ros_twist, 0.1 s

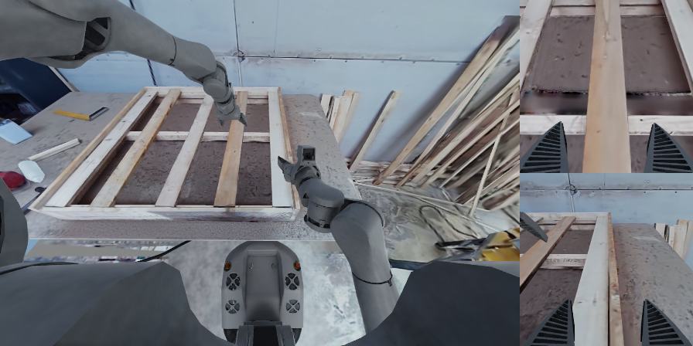R 471 -112 196, 85 0 -52, -1 -100 -1, 94. L 744 156 170, 50 -2 -86, -3 -100 0, 119. Base. Head 0 54. Camera 58 23 667, 59 -1 -81, 0 -100 0

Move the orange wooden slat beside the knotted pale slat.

right_twist: {linear: {x: 0.000, y: 0.000, z: 0.000}, angular: {x: 0.00, y: 0.00, z: 0.00}}
right_gripper: {position: 0.094}
left_twist: {linear: {x: 0.004, y: 0.001, z: 0.005}, angular: {x: -0.02, y: 0.00, z: 0.04}}
left_gripper: {position: 0.120}
cmd_vel: {linear: {x: 0.000, y: 0.000}, angular: {z: 0.00}}
head: {pan: 0.00, tilt: 0.00}
